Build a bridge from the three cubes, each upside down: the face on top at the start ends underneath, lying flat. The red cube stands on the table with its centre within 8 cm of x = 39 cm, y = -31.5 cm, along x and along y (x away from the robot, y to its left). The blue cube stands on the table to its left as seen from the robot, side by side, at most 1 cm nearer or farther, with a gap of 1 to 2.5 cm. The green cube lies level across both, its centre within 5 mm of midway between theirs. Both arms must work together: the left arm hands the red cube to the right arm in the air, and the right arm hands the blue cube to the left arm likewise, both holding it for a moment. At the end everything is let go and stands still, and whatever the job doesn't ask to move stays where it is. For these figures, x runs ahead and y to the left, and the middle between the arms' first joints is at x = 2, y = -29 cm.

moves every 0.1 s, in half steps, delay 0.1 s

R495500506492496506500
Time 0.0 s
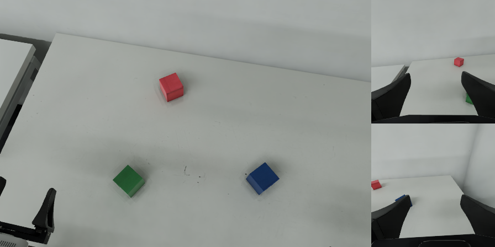C566 R569639250526516595596505473089 L422634280519506598598506480089

R489500513485494513500
R483502520474492522500
R477490527469490525500
R473484535469490528500
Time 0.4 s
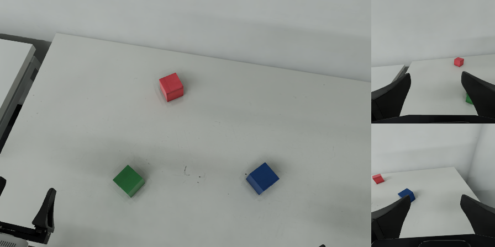C566 R566644251519532593596511476089 L422634280519506598598506480089

R471486539467492529500
R468490544466494528500
R464492549465496526500
R459494555463500525500
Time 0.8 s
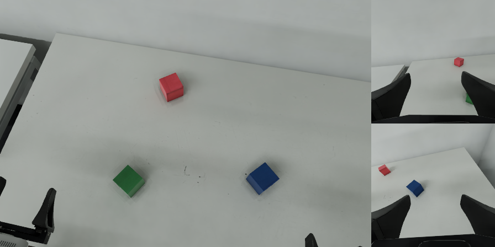C566 R561645257507554584595523477089 L422634280519506598598506480089

R455494560462502523500
R454494566463508520500
R452496570463510515500
R466494552474510509500
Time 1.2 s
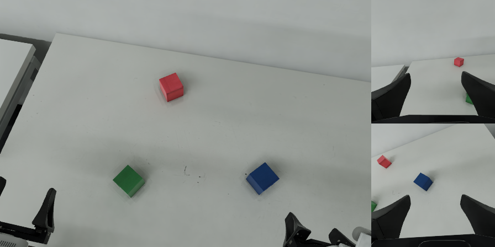C566 R552648266500573568590530468089 L422634280519506598598506480089

R468496551477514502500
R465500553476518501500
R468498551477518499500
R469500553478524494500
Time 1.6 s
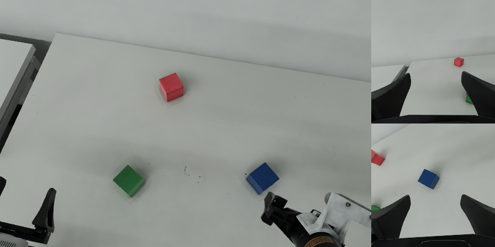C566 R544651274501583555586528457089 L422634280519506598598506480089

R469504553477528492500
R482498540483524490500
R489498536485526486500
R495498531487530482500
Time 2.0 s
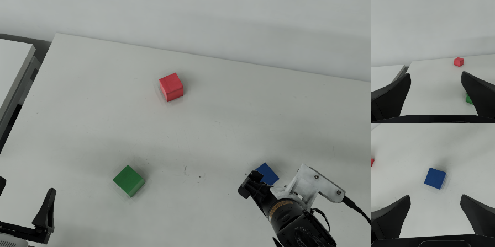C566 R537656282508590544579521443089 L422634280519506598598506480089

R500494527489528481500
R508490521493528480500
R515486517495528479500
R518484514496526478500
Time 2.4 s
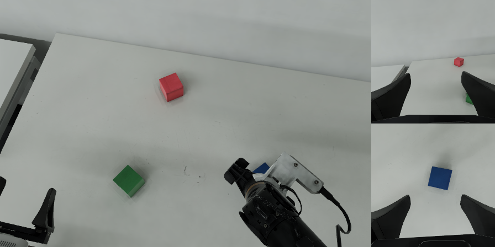C566 R532661286518592535571513431089 L422634280519506598598506480089

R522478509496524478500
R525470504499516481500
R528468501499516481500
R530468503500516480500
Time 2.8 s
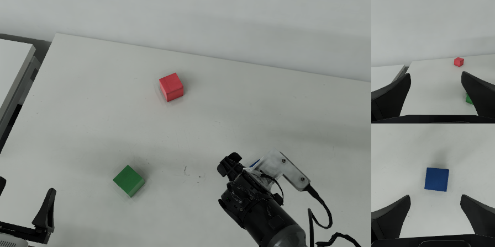C566 R530664288524592531565508425089 L422634280519506598598506480089

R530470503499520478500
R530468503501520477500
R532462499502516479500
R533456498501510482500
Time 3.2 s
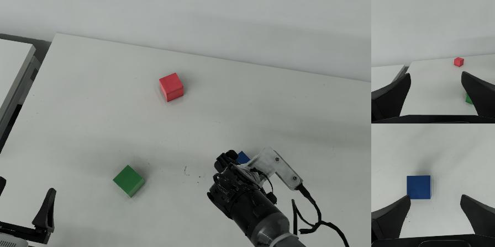C566 R529667290530592527560504420089 L422634280519506598598506480089

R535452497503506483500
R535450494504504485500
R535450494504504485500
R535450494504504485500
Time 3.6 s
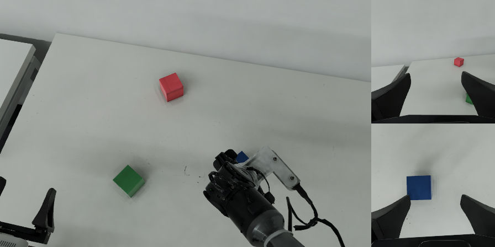C566 R530667290531591527559503420089 L422634280519506598598506480089

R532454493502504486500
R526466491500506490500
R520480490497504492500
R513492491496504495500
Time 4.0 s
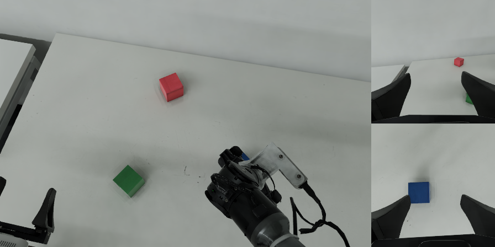C566 R532661290535589528558502419089 L422634280519506598598506480089

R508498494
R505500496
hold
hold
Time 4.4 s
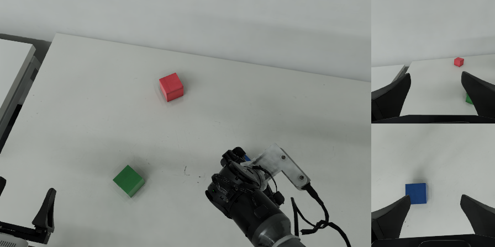C566 R533661289537589527558501418089 L422634280519506598598506480089

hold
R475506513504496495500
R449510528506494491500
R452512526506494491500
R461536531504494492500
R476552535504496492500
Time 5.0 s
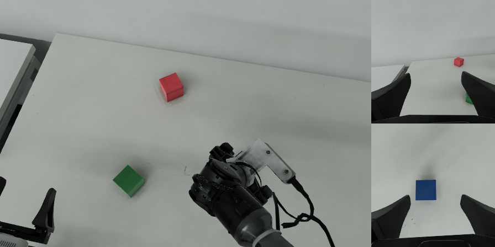C566 R527662293539587531561501421089 L422634280519506598598506480089

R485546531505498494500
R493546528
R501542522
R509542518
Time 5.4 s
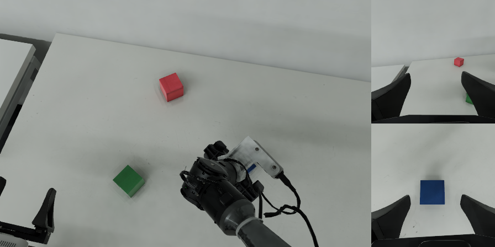C566 R526669298541585533562501421089 L422634280519506598598506480089

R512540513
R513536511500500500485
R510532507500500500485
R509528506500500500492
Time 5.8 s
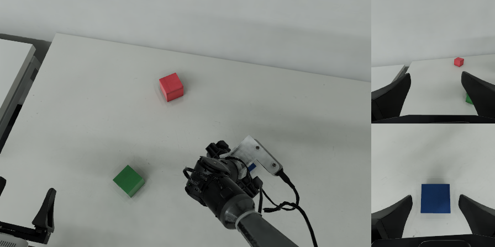C566 R528673300541585534562501422075 L422634280519506598598506480089

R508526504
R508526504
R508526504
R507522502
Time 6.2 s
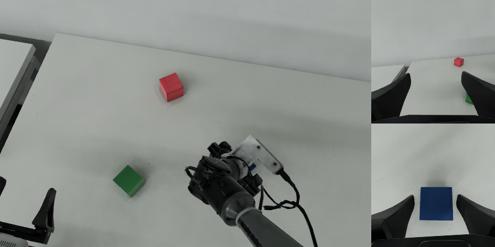C566 R529675301541585534562501422075 L422634280519506598598506480089

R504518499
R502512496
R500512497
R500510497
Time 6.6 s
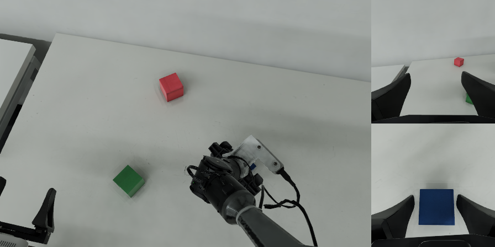C566 R530677301541585534562501422075 L422634280519506598598506480089

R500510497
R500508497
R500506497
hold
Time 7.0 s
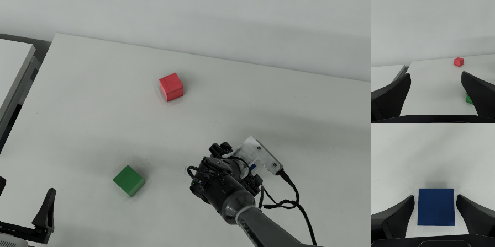C566 R530678301541585534562501422075 L422634280519506598598506480089

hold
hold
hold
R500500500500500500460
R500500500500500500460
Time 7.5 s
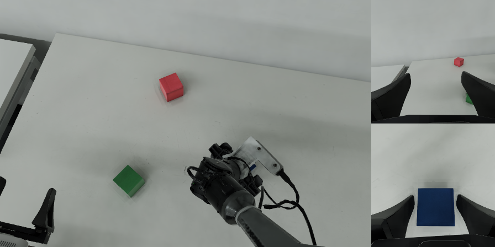C566 R530678301541585534562501422061 L422634280519506598598506480089

R500500500500500500460
R500500500500500500460
R500500500500500500460
R500500500500500500460
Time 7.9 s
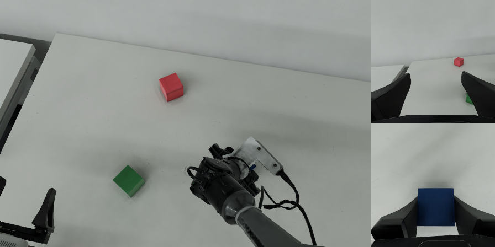C566 R530678301541585534562501422048 L422634280519506598598506480089

R498470497497504510490 L508496501494504495500
R495440494497506520490 L517492500487506489500
R489416488497512532490 L530484500478512484500
R484400485498516541490 L542468499475516476500
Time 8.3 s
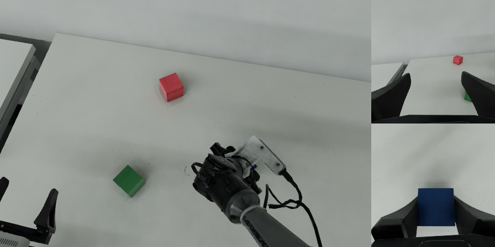C566 R529673300535588531559504420048 L424636280522512597597502478089

R485424486498512531490 L534464499483512480500
R480434483497512537490 L540464500482514479500
R474436482498512541490 L549464499477516479500
R470430480498516548490 L559458496474520475500
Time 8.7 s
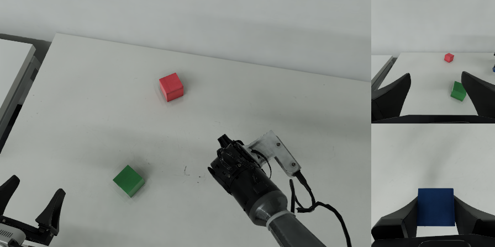C566 R528662297521594526550512414048 L429633280531522593595489471089

R466428481499516553490 L564454495471520474500
R460432480500516554490 L568454495470520473500
R457432479500516554490 L571456495470520473500
R453432480500516557490 L574456493470520473500
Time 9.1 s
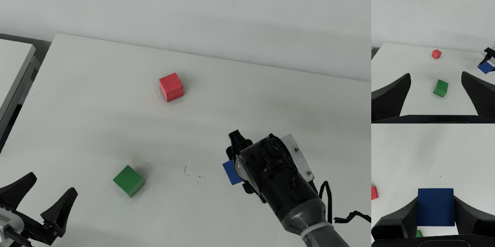C566 R525653293501597522536521409048 L438628280543532584589473464089

R453434480500516557490 L576456491469520471500
R450436480501514559490 L574456490467520472500
R449438478501514559490 L573456491468520474500
R446438478500516560490 L572456489468520474500
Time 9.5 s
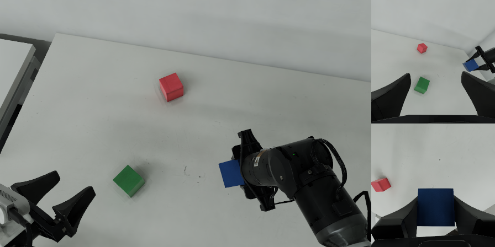C566 R521644288478595521520526405048 L449624279556540573581455462089

R446436480500516560490 L573454488467522472500
R444434482498516561490 L575452487469524471500
R443434483499518563490 L575452487469524471500
R441432484499518563490 L574452485467524469500
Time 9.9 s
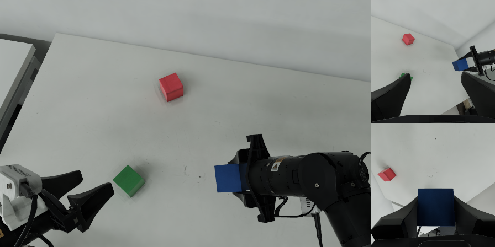C566 R516637284457588521504526403048 L459619279567544559571439464089

R441430487499518563490 L573452484466526471500
R440428492500518564490 L570450481465526469500
R442428496499520566490 L569450476466528468500
R444426499499520566490 L568448475465530466500
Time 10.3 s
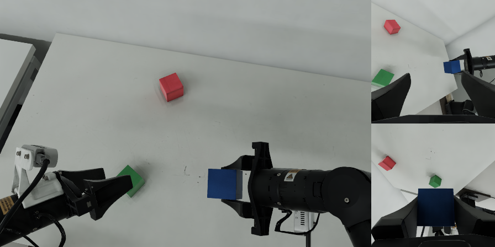C566 R511630279438575523489521403048 L468616280577545545561426471089

R445424503498522568490 L567446473467530465500
R449422508498524568490 L565444470467532465500
R452422513499524566490 L561440468468532464500
R463434517501520552490 L547446466477528469500
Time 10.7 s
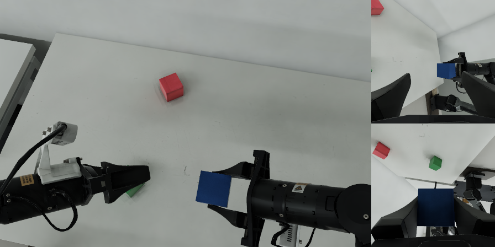C566 R505623276423558527476513404048 L476614281585543531550415481089

R467436519501518549490 L540446463480526470500
R471438521500518547490 L537444463481526471500
R471438521498516548490 L536442461480526470500
R474442522498514544490 L532440459484524472500
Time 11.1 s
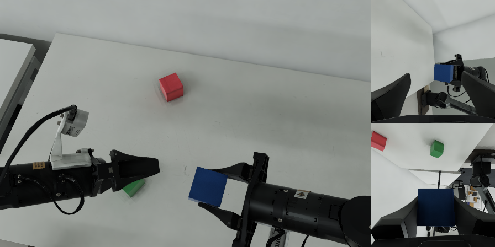C566 R502619276417546532468508406048 L480614282588540524544411488089

R477444522498514541490 L529440459487524472500
R478444521498514538490 L526440458490524473500
R478444521498514538490 L524440458490524473500
R477444519498514541490 L524440458490524473500
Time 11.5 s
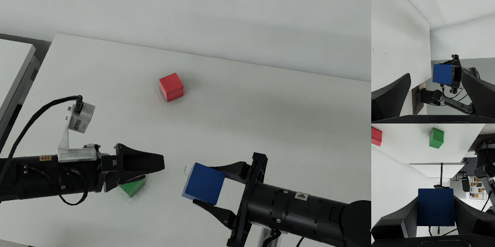C566 R500616277415539535463503407048 L482613283591538519540409491089

R481448519499512536490 L521440457491522474500
R486454518500510530490 L520440456495520476500
R489456518501508524490 L517440455496518478500
R490460517501506522490 L516440454496518478500
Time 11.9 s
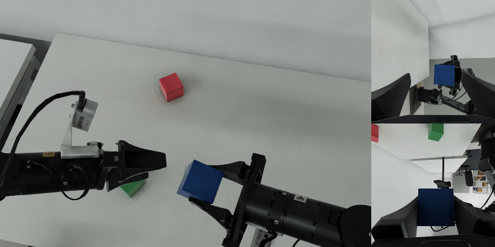C566 R499615277414534537461500408048 L482613283591537517539408493089

R490460517501506522490 L514440455496518478500
R490460517501506522490 L515440457496518478500
R489462516501504522490 L512448459497518480500
R491468514500504517490 L508460464497514485500
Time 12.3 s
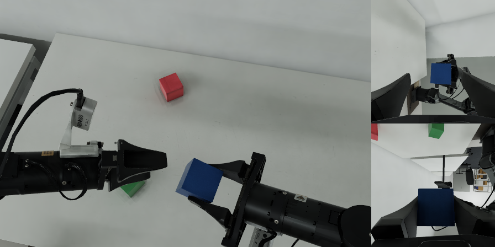C566 R499613278413531538460499408048 L484609281594532515533406493089

R494474512501504514490 L506476471498512491500
R497484510498502511490 L503488480499508496500
R499492506498502507490 L502496489
R500498503 L499500496
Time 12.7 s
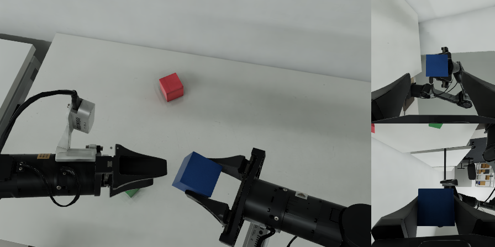C566 R498610279412526540458497409048 L484606278595528510529405492089

hold
hold
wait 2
L527506503
L545510504
